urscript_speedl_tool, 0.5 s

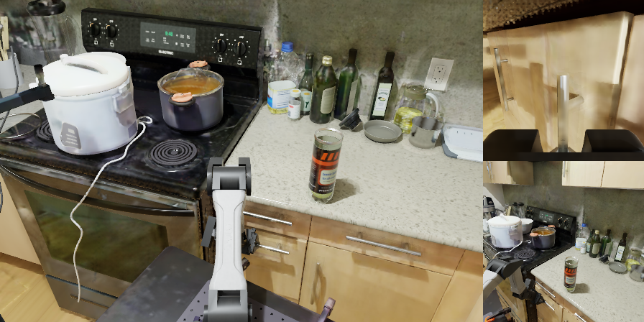R 49 930 854, 20 77 60, 25 -64 73, 10. Camera 1189, 0 58 82, 100 0 0

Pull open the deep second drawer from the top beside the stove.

speedl(in_tool([-0.001, -0.094, -0.076, 0.39, 0.01, 0.01]), a=5)
rq_move(255)
